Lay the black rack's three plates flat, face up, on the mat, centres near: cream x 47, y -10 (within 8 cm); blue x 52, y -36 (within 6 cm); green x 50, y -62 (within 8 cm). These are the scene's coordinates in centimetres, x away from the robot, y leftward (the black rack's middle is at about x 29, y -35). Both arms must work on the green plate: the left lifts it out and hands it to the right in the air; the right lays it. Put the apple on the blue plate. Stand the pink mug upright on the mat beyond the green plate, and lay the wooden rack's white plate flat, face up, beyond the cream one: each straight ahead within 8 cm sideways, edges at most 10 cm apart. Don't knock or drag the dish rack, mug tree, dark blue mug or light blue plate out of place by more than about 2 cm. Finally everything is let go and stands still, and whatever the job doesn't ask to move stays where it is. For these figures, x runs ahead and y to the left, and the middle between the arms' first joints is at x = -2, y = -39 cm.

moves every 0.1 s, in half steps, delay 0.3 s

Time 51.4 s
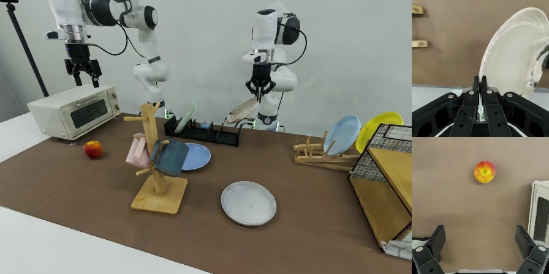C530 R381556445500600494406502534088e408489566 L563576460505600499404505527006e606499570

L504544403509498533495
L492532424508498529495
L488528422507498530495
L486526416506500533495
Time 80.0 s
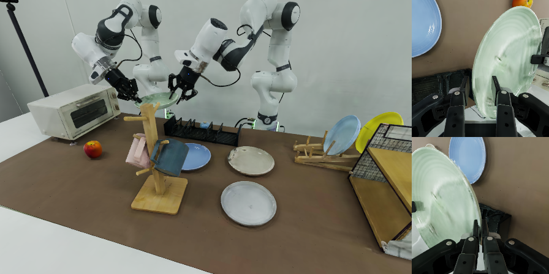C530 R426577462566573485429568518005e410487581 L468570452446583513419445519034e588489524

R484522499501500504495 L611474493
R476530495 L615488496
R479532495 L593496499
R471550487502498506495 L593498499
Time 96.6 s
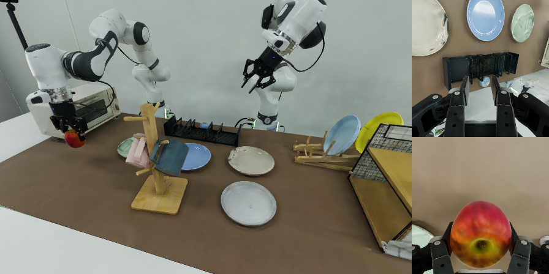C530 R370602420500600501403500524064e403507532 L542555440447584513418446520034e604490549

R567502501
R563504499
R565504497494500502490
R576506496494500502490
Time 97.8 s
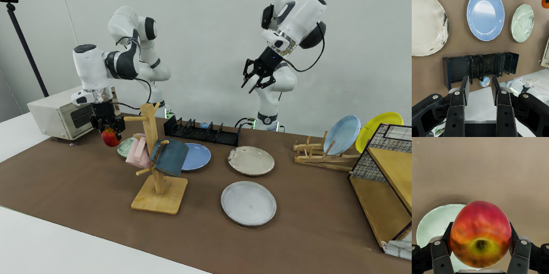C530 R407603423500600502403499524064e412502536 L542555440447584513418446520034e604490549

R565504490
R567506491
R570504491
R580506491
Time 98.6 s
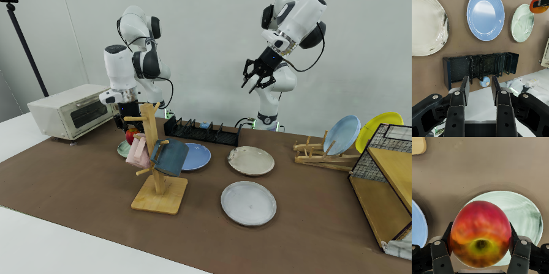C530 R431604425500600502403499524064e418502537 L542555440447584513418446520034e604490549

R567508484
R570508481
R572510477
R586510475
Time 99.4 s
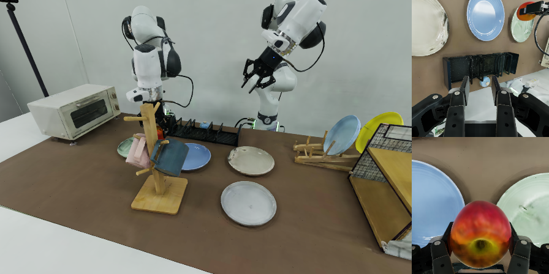C530 R453603428499600501403499524064e424502538 L542555440447584513418446520034e604490549

R572514470
R576518472
R577524474
R588528475
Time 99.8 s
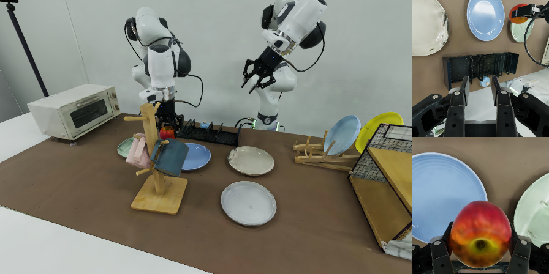C530 R465604428500600500403500524064e427504537 L542555440447584513418446520034e604490549

R571524476
R554542476
R537554476
R527562476
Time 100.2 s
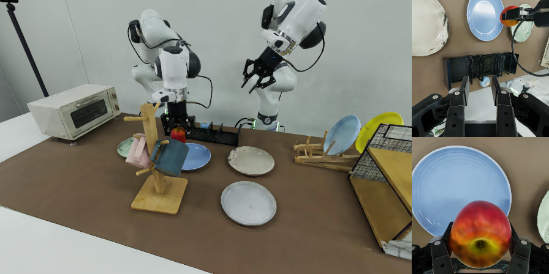C530 R476606428500600499403500524064e431507534 L542555440447584513418446520034e604490549

R526562471
R525554470
R522542469
R518536470
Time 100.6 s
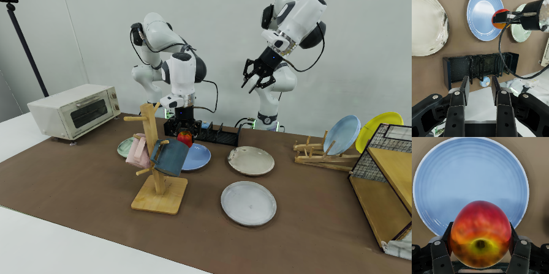C530 R480612429499600501403498524064e433509532 L542555440447584513418446520034e604490549

R515532469
R513532471
R510532470
R512532472
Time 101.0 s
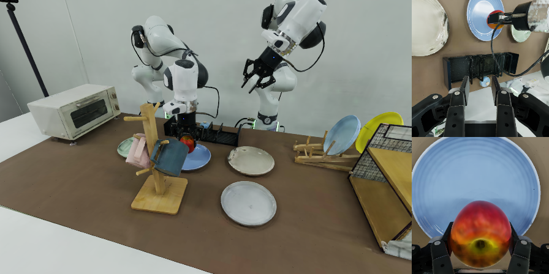C530 R482617428499600502403498524064e434511530 L542555440447584513418446520034e604490549

R510532473
R510528473
R508522474
R508518474
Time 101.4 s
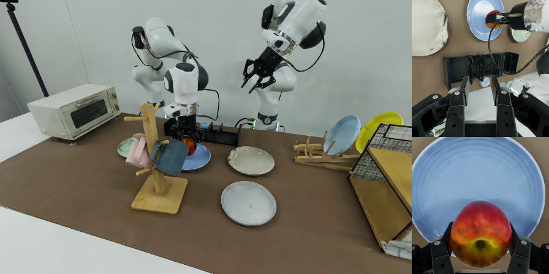C530 R482619428499600502403498524064e435512529 L542555440447584513418446520034e604490549

R508514474
R508514474
R508514474
R508514474
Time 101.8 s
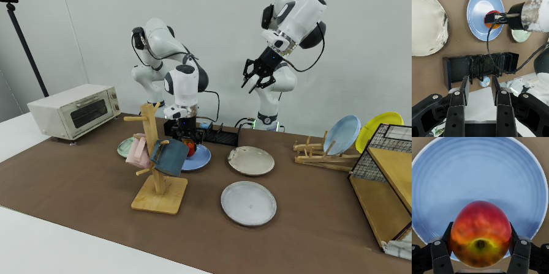C530 R482620428499600502403498524064e435513529 L542555440447584513418446520034e604490549

R508514474
R506514478
R504510482
R502506489
R500500493
R499498496
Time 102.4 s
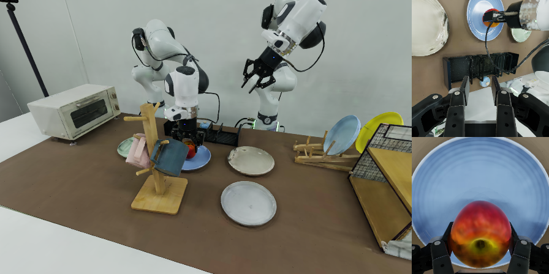C530 R483622426500600500403500524064e435514528 L542555440447584513418446520034e604490549

R499498496
R498498497
hold
hold
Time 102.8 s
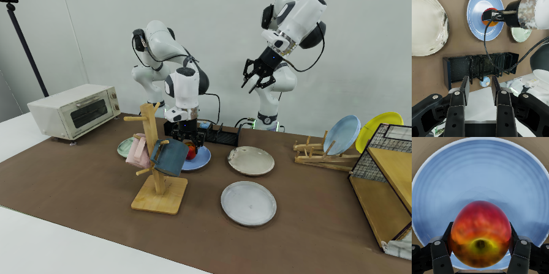C530 R483622425500600500403500524064e436515527 L542555440447584513418446520034e604490549

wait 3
R499500498502500499524
R499500498502500499524
R499500498502500499524
R498500501502500499517
R498500501502500499508
hold
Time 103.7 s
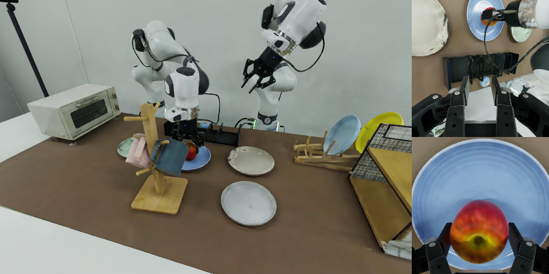C530 R483622425500600499403500524081e436515527 L542555440447584513418446520034e604490549

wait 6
R501476504
R502452503
R492414499497498502500
R482382498491498504500
R456376487477498509489
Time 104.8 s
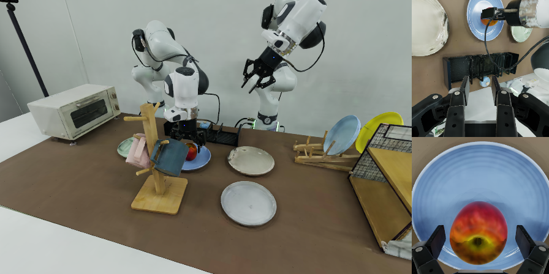C530 R483621424500600499403500524089e435514528 L542555440447584513418446520034e604490549

R433384479466498515489
R415404475457498519484
R412420475450500519492
R415430478448500520486
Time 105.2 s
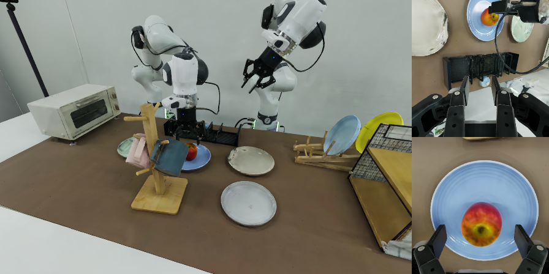C530 R480605419499599490403501523077e433510531 L542555440447584513418446520034e604490549

R420432481449498518492
R421430483447498516486
R421428483447498516492
R421428483449498515486
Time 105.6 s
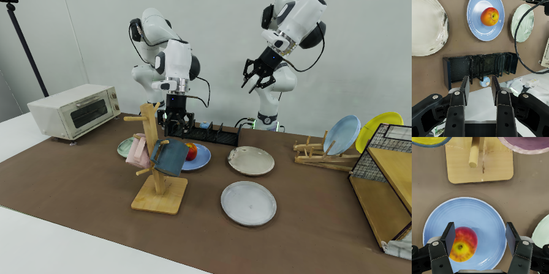C530 R468593409489593465403497524061e430503539 L542555440447584513418446520034e604490549

R427428484449496515492
R438442483455496510486
R451460486463496507493
R464476491474496504495
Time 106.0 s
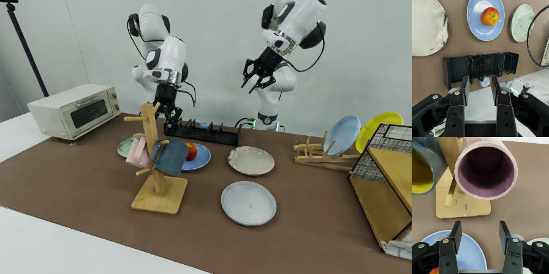C530 R455582401480579442403494525045e427499544 L542555440447584513418446520034e604490549

R475484493478496504500
R486488498484496502500
R496498498488496501500
R502506499494494499500
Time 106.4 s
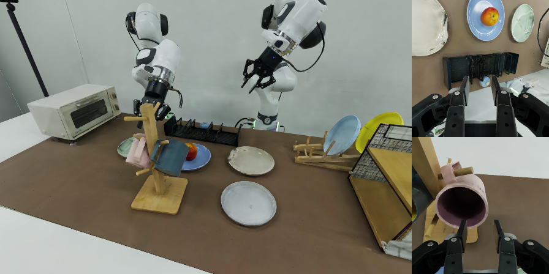C530 R446577396476567429404493526037e426498546 L542555440447584513418446520034e604490549

R505512496496494498500
R505514494496494498500
R505514489496496498500
R505514486496496501500
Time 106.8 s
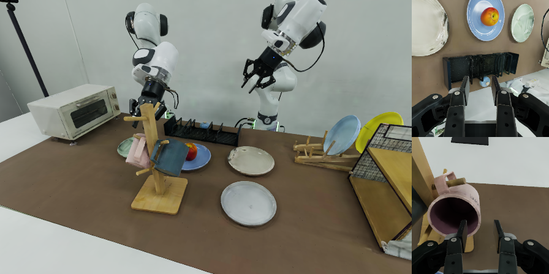C530 R444576395476564427404493526037e425498545 L542555440447584513418446520034e604490549

R506510488496496501500
R509506491497494500500
R511502495496494498500
R510500497496494498500
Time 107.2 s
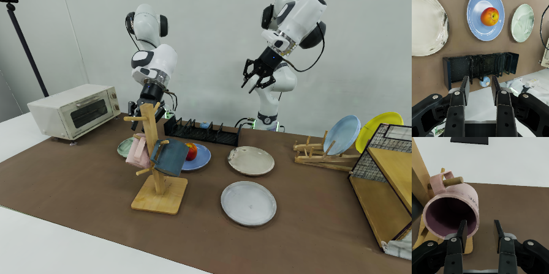C530 R443578394475563426404493526037e426499544 L542555440447584513418446520034e604490549

R512500499496494498500
R510500500
R510502500
R510502500
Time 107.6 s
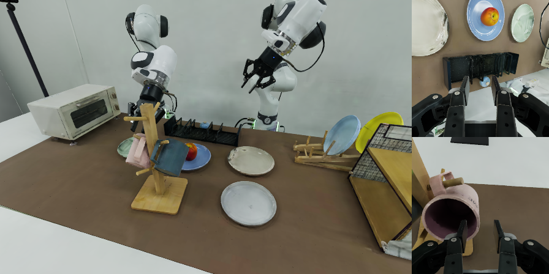C530 R443578393476563426404494526037e426499544 L542555440447584513418446520034e604490549

R510502500
R510502500
R510502500
R508502501
R507502503
R505502504
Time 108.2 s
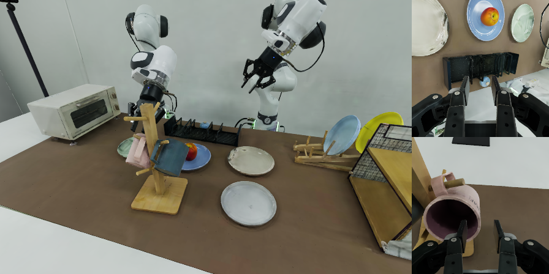C530 R443578393477562425403494525037e426499543 L542555440447584513418446520034e604490549

R504502505
R501502504
R498502504
R498502504
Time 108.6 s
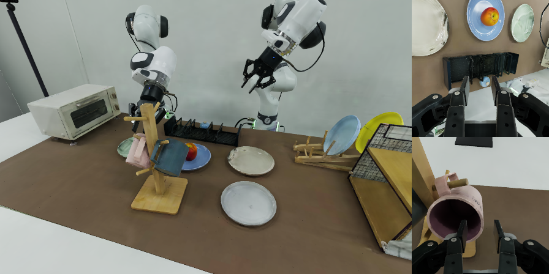C530 R444578393478562424403495524037e426499543 L542555440447584513418446520034e604490549

R498502504
R498502504
R498500504
hold
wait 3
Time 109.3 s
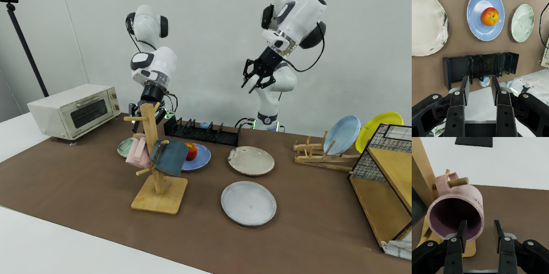C530 R444579393478562424403494524037e426500543 L542555440447584513418446520034e604490549

R496510491
R491520477
R490528465
R488534457
R490528453
R492524451
R496516456499502498490
R497512462499502498490
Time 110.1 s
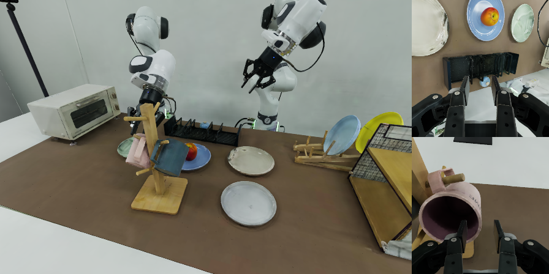C530 R442583390478562425403494523037e427501541 L542555440447584513418446520034e604490549

R500506470499502498487
R501504474500502497495
R502500482500502497475
R502496489500502497479
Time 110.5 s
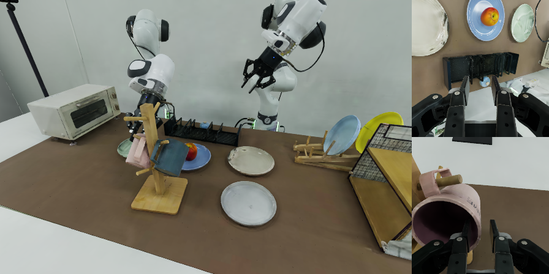C530 R442585387477562425403493523026e428503538 L542555440447584513418446520034e604490549

R502496489500502497482
R500496490500502497492
R493488493500502497492
R482480496500502497492
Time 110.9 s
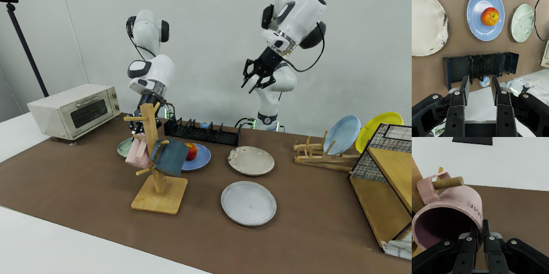C530 R442585387477562425403493524009e428504537 L542555440447584513418446520034e604490549

R467470502
R454462508
R461466511
R463470517
